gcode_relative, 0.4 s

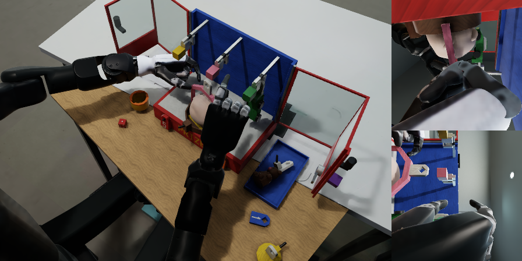R 544 -73 272, 83 56 2, -1 -1 100, 39, tips -22 102 165, -24 161 181, -27 98 112, -47 103 114, -63 103 107. L 581 58 150, -17 -97 18, 98 -15 12, 24, tips 48 111 157, 49 160 162, 42 111 102, 62 113 95, 78 117 89. Camera 156 -340 821, 40 37 -84, 68 -74 0

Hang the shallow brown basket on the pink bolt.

T1 G91 G1 X0.0 Y0.0 Z0.0 A0.0 B0.0 C0.0 S38.4
T2 G91 G1 X-1.9 Y-8.0 Z0.8 A0.0 B0.0 C0.0 S31.0
T2 M100 (index) 0.1 0.9 0.2
